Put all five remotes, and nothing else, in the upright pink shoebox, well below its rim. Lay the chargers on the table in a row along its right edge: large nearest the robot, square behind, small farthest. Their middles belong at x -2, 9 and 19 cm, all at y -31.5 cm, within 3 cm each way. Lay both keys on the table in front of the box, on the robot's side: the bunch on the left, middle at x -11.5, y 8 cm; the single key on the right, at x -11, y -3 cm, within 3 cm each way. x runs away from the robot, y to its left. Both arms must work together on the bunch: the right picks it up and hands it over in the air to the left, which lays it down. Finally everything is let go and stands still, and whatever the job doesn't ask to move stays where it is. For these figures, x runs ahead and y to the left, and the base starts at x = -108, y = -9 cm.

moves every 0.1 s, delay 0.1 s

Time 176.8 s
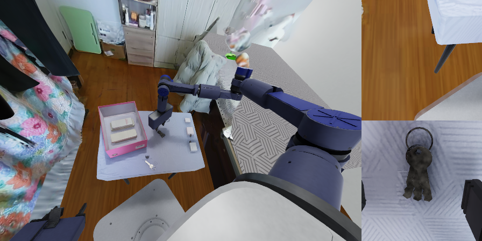C553 R511670348507600494564500576050e591581359 L439659245494577563599499511082e427634119 E460562

R499513499499500498500
R499513499499500498500
R499514499498500498500
R500514500
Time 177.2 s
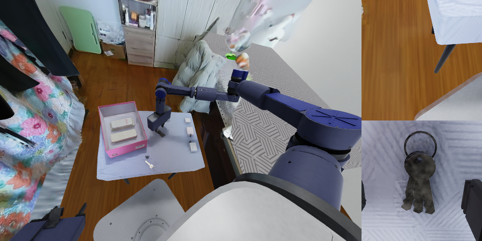C553 R511676348510599492564500576050e589584358 L439659245494577563599499511082e427634119 E460562

R500513499
R500513499
R500513500
R500512500
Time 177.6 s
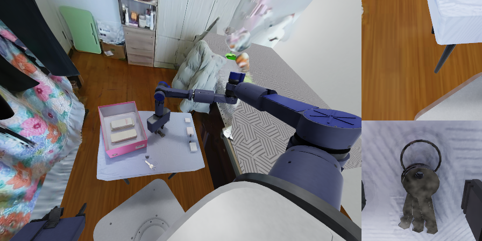C553 R511681347510599491565500576050e588586357 L439659245494577563599499511082e427634119 E460562

R500509499
R500507499
R500504500
hold
